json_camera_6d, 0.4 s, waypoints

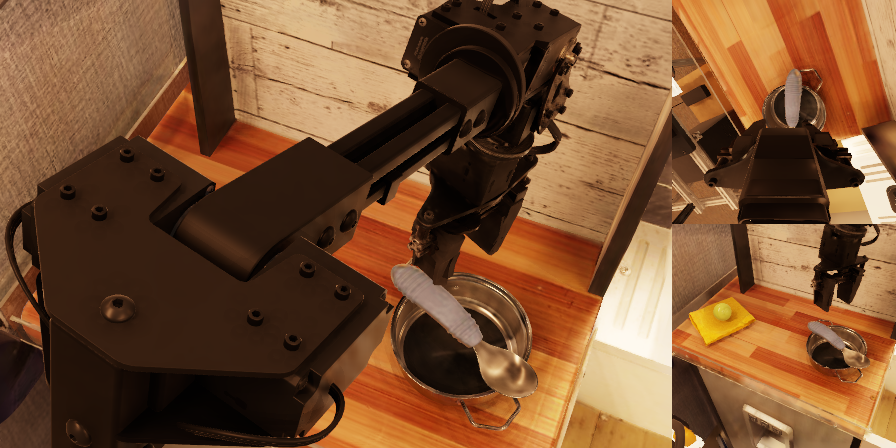R 77 13 584, -15 67 73, 74 -41 53, 36. Camera 605, 0 -57 -82
{"arm": {"position": [0.077, 0.013, 0.584], "rotation": [-0.654, -0.619, 0.436, 0.743, -0.413, 0.527], "gripper": 0.036}}

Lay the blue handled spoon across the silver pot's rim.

{"arm": {"position": [0.074, 0.008, 0.581], "rotation": [-0.651, -0.624, 0.433, 0.746, -0.419, 0.518], "gripper": 0.036}}
